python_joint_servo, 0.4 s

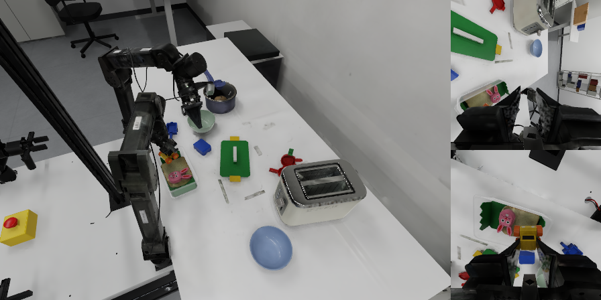R joints 71 106 103 -85 3 -131, 125 20 124, 4 1 -100, -38 93 0, 29. L joints -43 97 111 -66 32 -47, 247 -42 272, 2 -74 -67, -11 -67 73, 31. Camera 123 -568 798, 24 58 -78, 92 -39 0
right.servo_j([1.246, 1.853, 1.796, -1.491, 0.057, -2.286])
right.gripper.move(0.029)
left.servo_j([-0.742, 1.701, 1.944, -1.149, 0.558, -0.817])
left.gripper.move(0.031)

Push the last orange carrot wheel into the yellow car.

right.servo_j([1.242, 1.848, 1.747, -1.453, 0.054, -2.287])
right.gripper.move(0.000)
left.gripper.move(0.030)
